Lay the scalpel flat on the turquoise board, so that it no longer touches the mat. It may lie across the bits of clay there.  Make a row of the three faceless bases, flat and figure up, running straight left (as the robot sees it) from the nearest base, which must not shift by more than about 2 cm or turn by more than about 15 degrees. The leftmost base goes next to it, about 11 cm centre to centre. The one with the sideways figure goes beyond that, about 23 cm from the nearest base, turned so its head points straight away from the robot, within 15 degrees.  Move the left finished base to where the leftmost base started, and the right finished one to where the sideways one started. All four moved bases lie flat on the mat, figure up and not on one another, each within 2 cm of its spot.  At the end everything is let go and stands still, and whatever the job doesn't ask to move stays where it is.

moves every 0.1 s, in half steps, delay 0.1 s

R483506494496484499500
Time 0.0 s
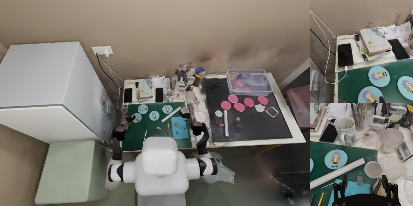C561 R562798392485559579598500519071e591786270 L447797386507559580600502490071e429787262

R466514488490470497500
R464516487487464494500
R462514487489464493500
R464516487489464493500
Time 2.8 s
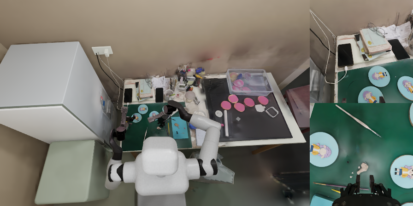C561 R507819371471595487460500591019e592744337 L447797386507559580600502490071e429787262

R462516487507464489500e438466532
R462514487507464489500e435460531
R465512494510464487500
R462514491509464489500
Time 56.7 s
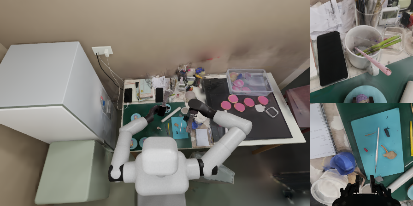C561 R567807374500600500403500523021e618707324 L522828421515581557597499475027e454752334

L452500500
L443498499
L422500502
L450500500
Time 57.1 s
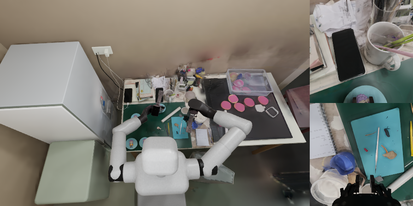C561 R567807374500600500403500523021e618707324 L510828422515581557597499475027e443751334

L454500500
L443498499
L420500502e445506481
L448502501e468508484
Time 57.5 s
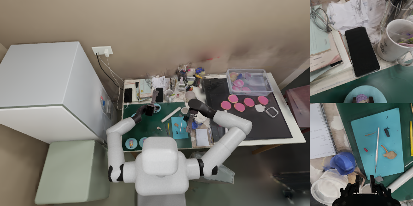C561 R567807374500600500403500523021e618707324 L498827422515581557597499475027e434751332

L453504496
L443502497
L422502502
L450502500
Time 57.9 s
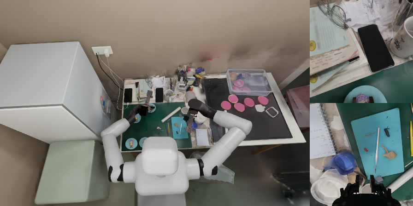C561 R567807374500600500403500523021e618707324 L487827422516581557597499475027e426751329

L451504498
L443506497
L436508500
L456518500e486510486
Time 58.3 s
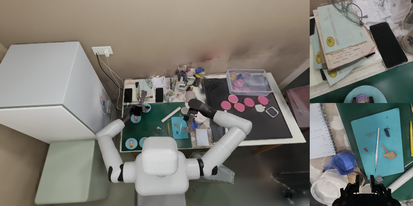C561 R567807374500600500403500523021e618707324 L476827423516581557597499475027e419749326

L473528497e496516488
L483526494
L488520498
L492520499
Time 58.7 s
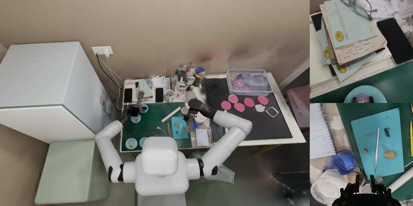C561 R567807374500600500403500523021e618707324 L471831423515581557597499475027e417751324

L494522497
L498518496
L500512498
L501510496
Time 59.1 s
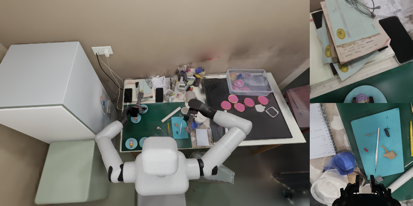C561 R567807374500600500403500523021e618707324 L470833423515581557597499475027e418751324

L501508496498500502514
L499506496498500502510
L500500498498502500511
L500496498500500500505
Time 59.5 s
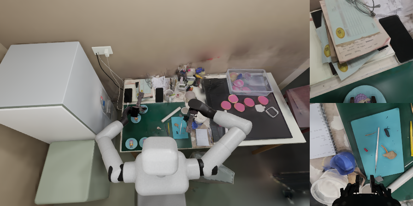C561 R567807374500600500403500523021e618707324 L470833423515581557597499475038e418751324

L496484501
L500476498
L500482500
L500492502
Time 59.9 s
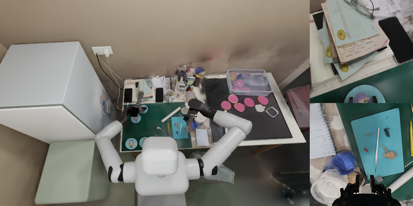C561 R567807374500600500403500523021e618707324 L470831422515581557597500475041e417750324

hold
hold
L496466472
L493432446
L485426431
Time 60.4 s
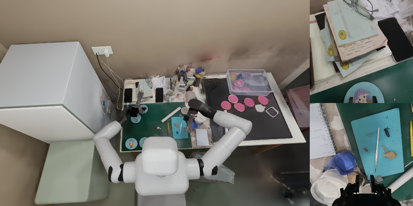C561 R567807374500600500403500523021e618707324 L469826419514581557597500476041e413749322

L478436422
L480460436
L489478459
L495488474
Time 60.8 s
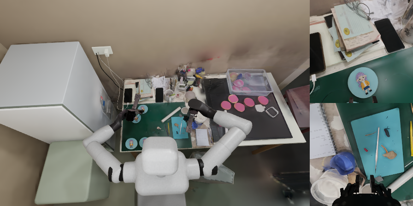C561 R567807374500600500403500523021e618707324 L465815406515581557597500476041e401745313

L493490479e488506483
L494492483e490506485
L497498490
L497498490
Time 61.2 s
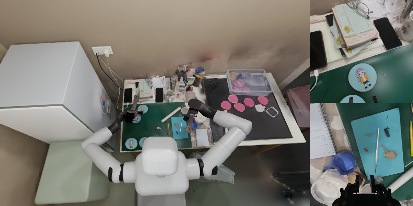C561 R567807374500600500403500523021e618707324 L464813403515581557597500475041e399745310

L496496488
L496494486
L496494486
L497498490
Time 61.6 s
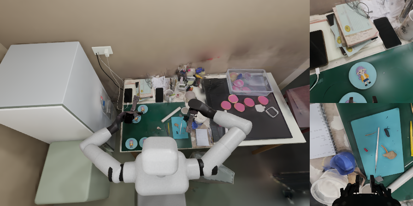C561 R567807374500600500403500523021e618707324 L463811401515581557597500475041e398744309

L499500494
L500502498
hold
hold
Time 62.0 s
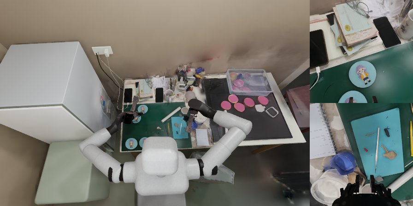C561 R567807374500600500403500523021e618707324 L463811400515581557597500475041e397744308

hold
hold
hold
hold
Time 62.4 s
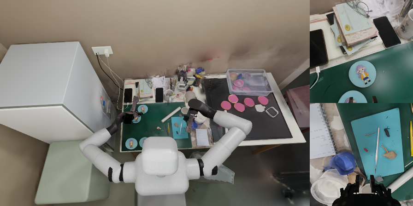C561 R567807374500600500403500523021e618707324 L463811400515581557597500475041e397744308

hold
hold
hold
hold
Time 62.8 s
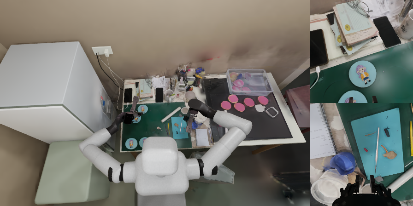C561 R567807374500600500403500523021e618707324 L463811400515581557597500475041e397744308

hold
hold
hold
hold
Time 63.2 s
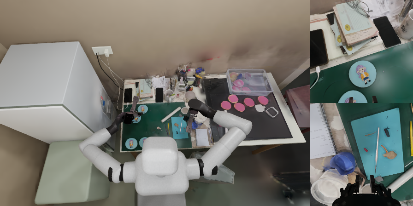C561 R567807374500600500403500523021e618707324 L463811400515581557597500475041e397744308

done
